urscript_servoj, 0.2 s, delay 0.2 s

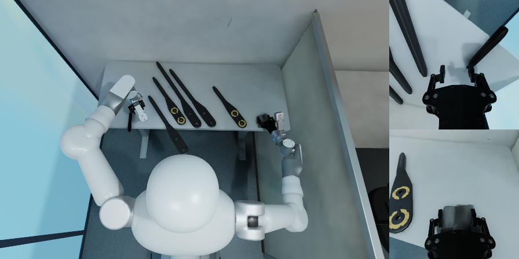R joints 11 54 -14 -73 47 13 23, 569 -435 29, 86 27 -43, 30 -95 0, 57. L joints -107 31 130 -57 -10 -36 -66, 553 312 91, 7 4 -100, -57 82 -1, 46. Camera -4 -19 1202, 38 0 -93, 5 -100 2
servoj([0.1925, 0.9389, -0.2489, -1.2744, 0.8176, 0.2262, 0.3985]) # right
rq_move(47) # right
servoj([-1.8607, 0.5453, 2.2664, -0.9983, -0.1757, -0.6263, -1.1449]) # left
rq_move(88) # left

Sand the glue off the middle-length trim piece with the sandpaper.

servoj([0.2087, 0.9079, -0.2682, -1.2232, 0.7971, 0.1896, 0.4023]) # right
rq_move(1) # right
servoj([-1.8617, 0.5454, 2.2664, -0.9983, -0.1757, -0.6263, -1.1463]) # left
